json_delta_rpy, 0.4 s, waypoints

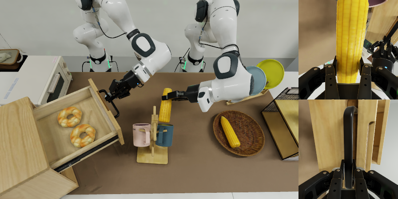R 615 -189 266, 47 -78 -42, 22 -36 91, 18. L 609 75 258, -24 -79 -56, 38 -61 70, 42. Camera 1072 -31 892, -59 3 -81, 2 100 2

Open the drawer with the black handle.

{"right": {"position": {"x": 0.1, "y": -2.2, "z": 1.0}, "rotation": {"roll": -0.2, "pitch": 0.1, "yaw": 0.0}, "grip": 0.00}, "left": {"position": {"x": 48.2, "y": -3.1, "z": -35.5}, "rotation": {"roll": 0.1, "pitch": -0.1, "yaw": 0.0}, "grip": 0.04}}
